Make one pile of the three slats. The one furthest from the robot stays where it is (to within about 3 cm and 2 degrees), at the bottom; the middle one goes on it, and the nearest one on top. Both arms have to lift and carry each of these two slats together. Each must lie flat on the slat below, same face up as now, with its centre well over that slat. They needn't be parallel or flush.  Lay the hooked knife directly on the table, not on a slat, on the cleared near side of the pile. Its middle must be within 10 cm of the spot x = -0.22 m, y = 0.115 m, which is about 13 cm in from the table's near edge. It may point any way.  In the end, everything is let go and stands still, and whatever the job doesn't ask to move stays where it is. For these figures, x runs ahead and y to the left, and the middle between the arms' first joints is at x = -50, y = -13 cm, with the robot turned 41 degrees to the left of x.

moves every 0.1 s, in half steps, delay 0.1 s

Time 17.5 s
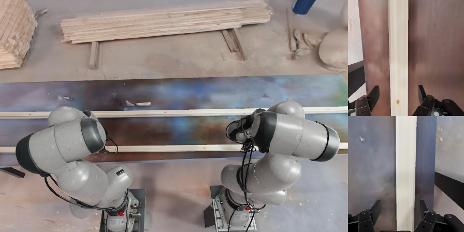C557 R605782377500600501502501400069e583623313 L392781373500600500499500600070e421623308

R502496492 L502506499
R501496498 L503502503
R500494500 L503498503
R500494500 L503498503
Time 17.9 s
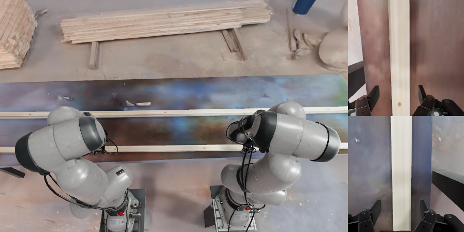C557 R606783376500600500501500400069e583623313 L392782373501600500499500600070e420624310

R500496500 L503496503
L501496502
hold
hold
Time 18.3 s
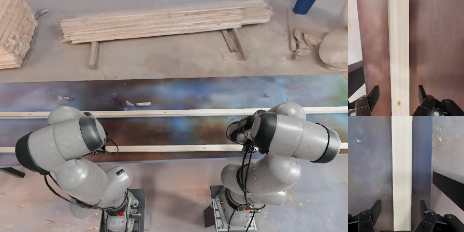C557 R606782376500600501501501400069e583623312 L393782373501600500499500600070e420624310

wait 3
R498516499 L498512499
R498528499 L500524500
R500536500 L501534498
R499536502 L501534496
R501536502 L504538495
